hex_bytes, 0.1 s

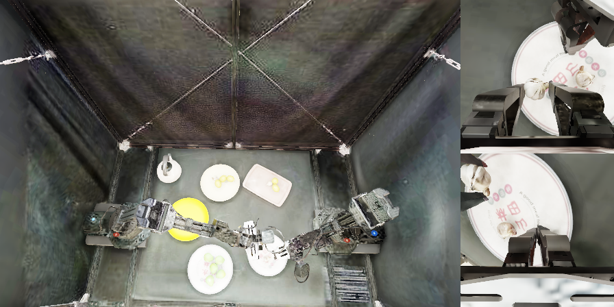R 208 1235 124, -37 92 -15, 86 40 33, 0. L 132 1199 171, 54 84 7, 10 1 -99, 28. Camera 1252, 0 89 45, 100 0 0

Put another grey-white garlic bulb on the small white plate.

800800800800800800FFF7F982183F7FC812805FFF
